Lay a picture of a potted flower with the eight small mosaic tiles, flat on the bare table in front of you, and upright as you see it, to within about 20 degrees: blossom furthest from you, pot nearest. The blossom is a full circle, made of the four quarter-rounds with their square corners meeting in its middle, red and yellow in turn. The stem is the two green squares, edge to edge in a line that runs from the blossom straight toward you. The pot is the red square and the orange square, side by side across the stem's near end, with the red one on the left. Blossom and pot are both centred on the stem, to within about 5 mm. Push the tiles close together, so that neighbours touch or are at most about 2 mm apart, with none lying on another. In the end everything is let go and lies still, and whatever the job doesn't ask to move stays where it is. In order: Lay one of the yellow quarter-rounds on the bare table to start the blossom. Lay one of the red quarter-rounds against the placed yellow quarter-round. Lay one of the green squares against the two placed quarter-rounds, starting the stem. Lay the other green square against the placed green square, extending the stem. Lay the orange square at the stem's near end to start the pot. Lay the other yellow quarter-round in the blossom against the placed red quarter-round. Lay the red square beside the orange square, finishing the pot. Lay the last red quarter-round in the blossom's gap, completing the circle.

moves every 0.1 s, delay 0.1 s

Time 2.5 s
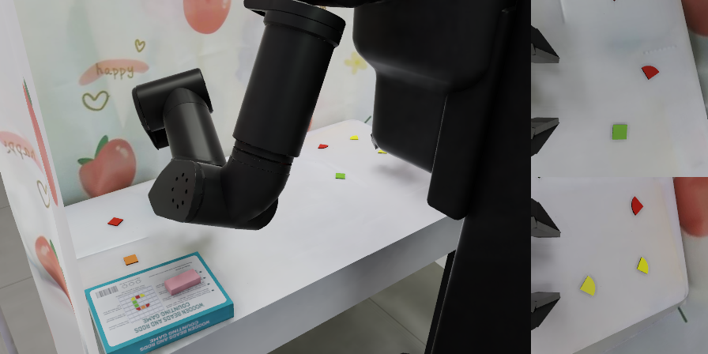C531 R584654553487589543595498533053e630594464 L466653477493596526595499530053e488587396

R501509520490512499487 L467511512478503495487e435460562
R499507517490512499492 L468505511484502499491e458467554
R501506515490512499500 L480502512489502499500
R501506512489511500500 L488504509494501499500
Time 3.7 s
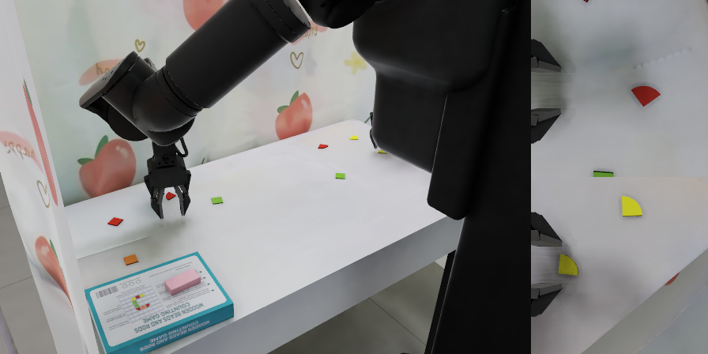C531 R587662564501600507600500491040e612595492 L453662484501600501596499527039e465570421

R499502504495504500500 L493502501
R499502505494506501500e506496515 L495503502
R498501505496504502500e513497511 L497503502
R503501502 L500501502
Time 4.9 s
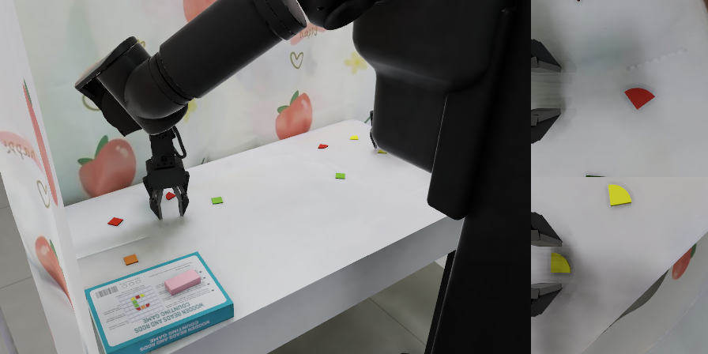C531 R587663565500600500599500485040e614594498 L452663485500600500596500527039e463567424

hold
hold
R499503500
R498506500
R499507500
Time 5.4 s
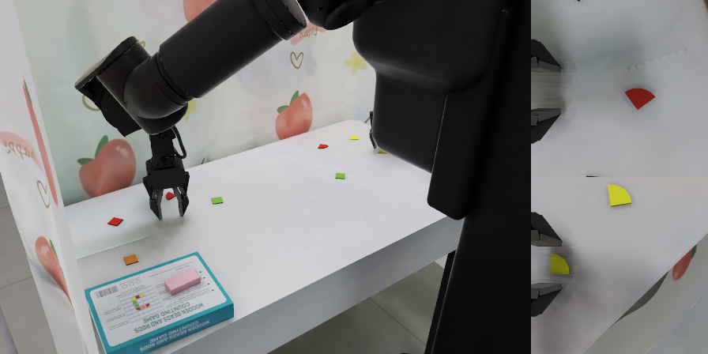C531 R586664565499600500599501485040e616593498 L451663485500600500596500527039e463567423

R500505500e516499502
R500505500e520498503
R503508498
R501507498
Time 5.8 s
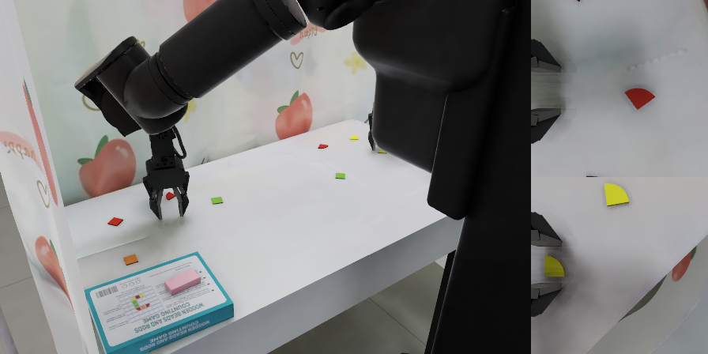C531 R586666566499600500599501485040e619593499 L451663485500600500596500527039e463567423

R501503499
Re507499500
Re507499500
R502501500
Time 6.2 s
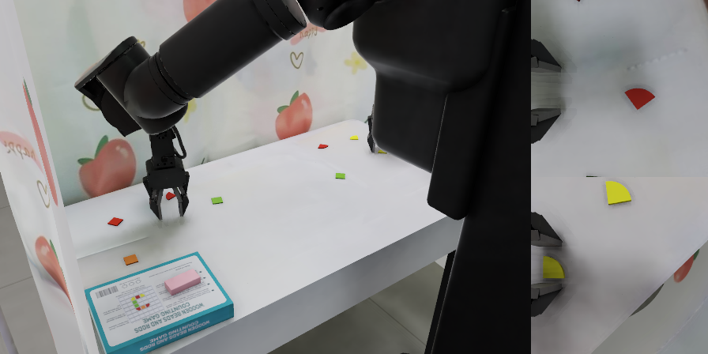C531 R586667566500600500599500485040e621593500 L451663485500600500596500527039e463567423

hold
hold
hold
hold
hold
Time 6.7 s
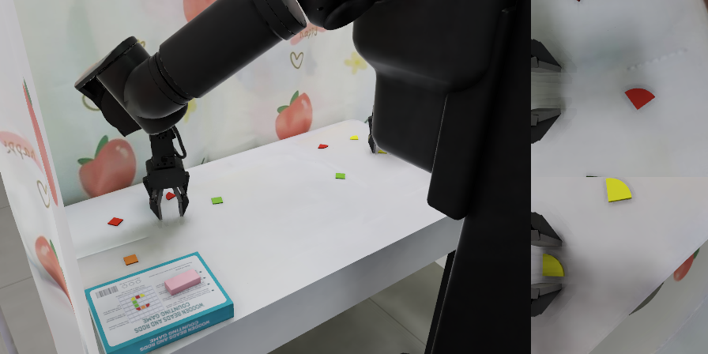C531 R586667565500600500599500485040e621593500 L451663485500600500596500527039e463567423

hold
hold
R500500500501500499479
R501500500501500499479
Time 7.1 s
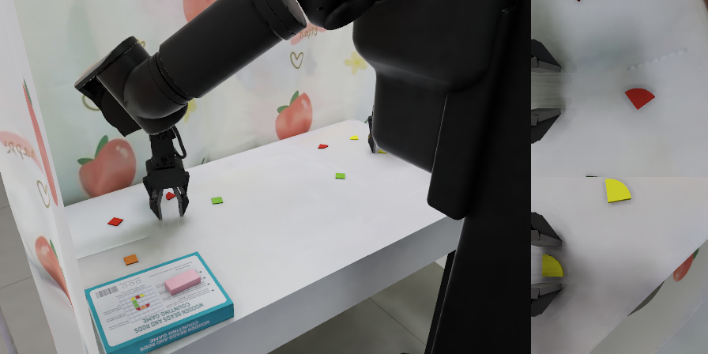C531 R586667566500600500599500485033e621593500 L451663485500600500596500527039e463567423

R500501499500500500486
hold
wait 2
R500497499500500500507
R500493499
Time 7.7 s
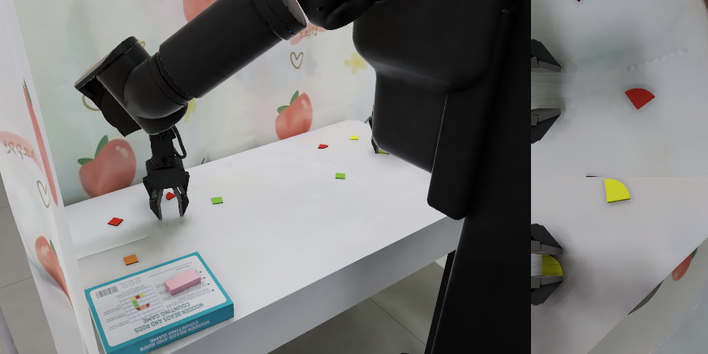C531 R586667565500600500599500485023e622593499 L451663485500600500596500527039e463567423

R500491500
R500490501e512498502
R501494501e512497503
R505499501
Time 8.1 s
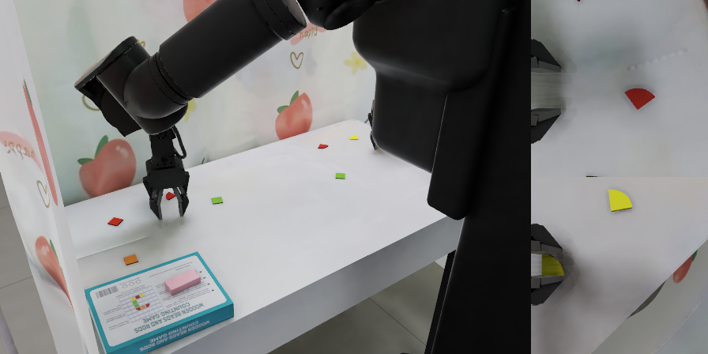C531 R586664566499600500599501484023e623593499 L451663485500600500596500527039e463567423

hold
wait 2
R495496496500494499500
R488492492500489499500
R477491488500484501500
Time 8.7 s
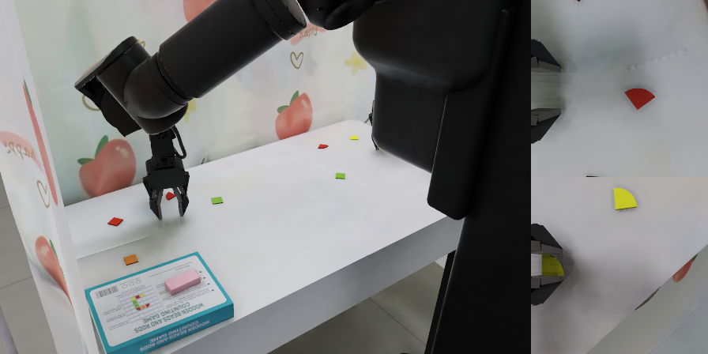C531 R584663563501600500600499492023e625592501 L451663485500600500596500527039e463567423

R472491486500481501500e508494511
R470492484501480500500e510493515
R473494484501480499500
R470495482500480500500
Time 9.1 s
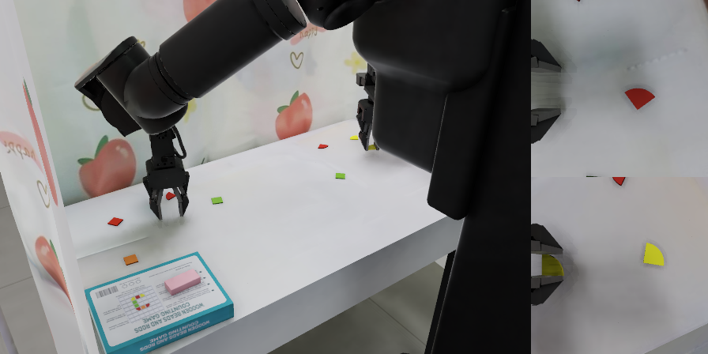C531 R573660556501600500598499520023e625590504 L451663485500600500596500527039e463567423

R470495484500480500500
R469496483500480501500e496492519
R468496483500481501500e497490522
R472498484501480499500
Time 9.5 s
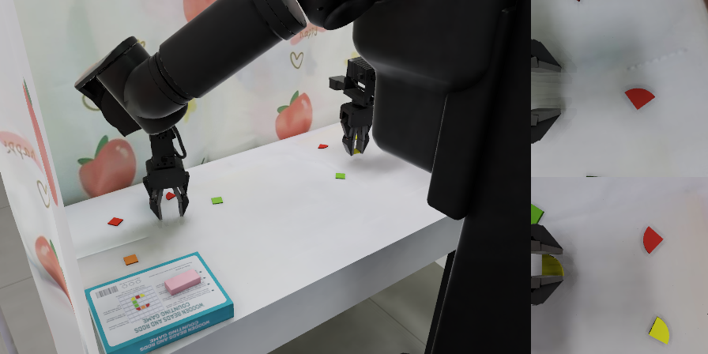C531 R562659549501600500588500547023e621589509 L451663485500600500596500527039e463567423

R469498483500480500500
R468498483500480501500
R468498484500480501500e482489520
R468499483500480500500e481486522
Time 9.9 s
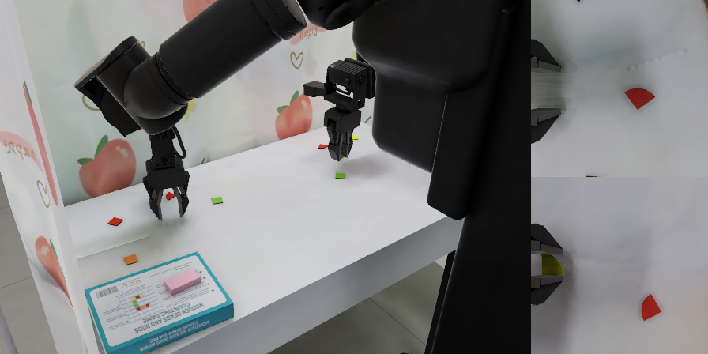C531 R549659540500600499571501570023e614586515 L451663485500600500596500527039e463567423

R472499486502480499500
R470500485501480500500
R468500483500480501500
R468500484501480501500e470483515
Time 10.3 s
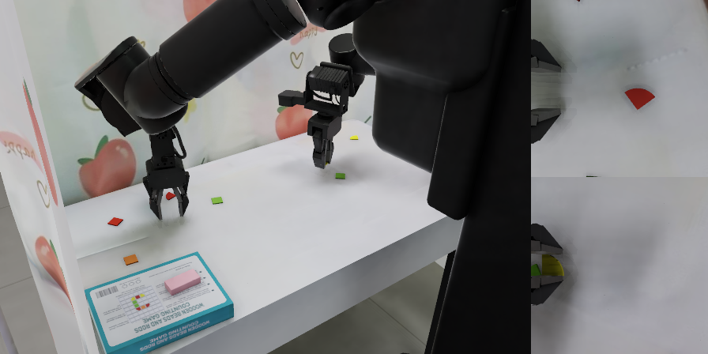C531 R538660533501600500548500588023e604581520 L451663485500600500596500527039e463567423

R468500483501481500500e469480516
R471501487502480499500
R470502486501480500500
R472501487501480500500
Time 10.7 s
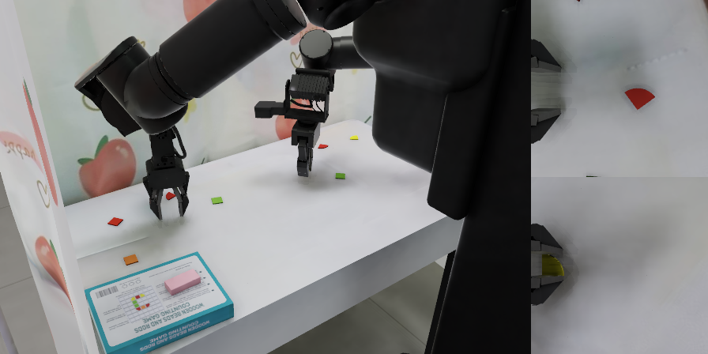C531 R526662525501600499522501598023e592574524 L451663485500600500596500527039e463567423

R476501489501480500500
R481501492501480500500e473475509
R485501495502480500500e477474509
R489501500503479500500
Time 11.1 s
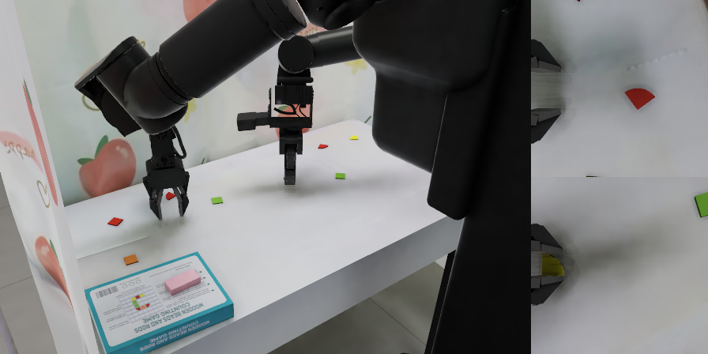C531 R519663520501600498494502600023e581567526 L451663485500600500596500527039e463567423

R489501499502479500500
R489501497501480500500
R489501497501481500500
R493500499501488500500
